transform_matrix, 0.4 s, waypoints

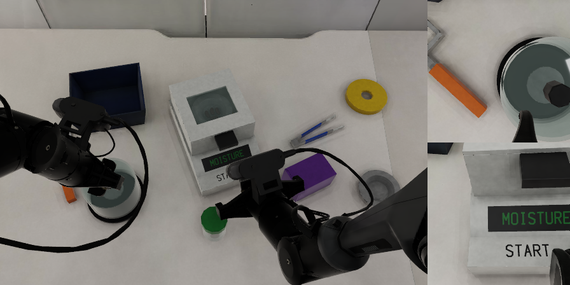R 285 -39 83, 73 33 -59, 38 -93 -6, 0. L 267 206 124, 24 -8 -97, -33 -94 -1, 49. Camera 3 7 713, 49 1 -87, 1 -100 0
right matrix: 0.568 0.375 0.732 0.285 0.182 -0.925 0.333 -0.039 0.802 -0.056 -0.594 0.083; gripper: 0.000
left matrix: 0.913 -0.330 0.239 0.267 -0.321 -0.944 -0.077 0.206 0.251 -0.007 -0.968 0.124; gripper: 0.049

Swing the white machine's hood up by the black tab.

right matrix: 0.518 0.360 0.776 0.297 0.182 -0.933 0.311 -0.032 0.836 -0.020 -0.548 0.078
left matrix: 0.910 -0.334 0.244 0.269 -0.323 -0.943 -0.082 0.203 0.258 -0.004 -0.966 0.124; gripper: 0.048
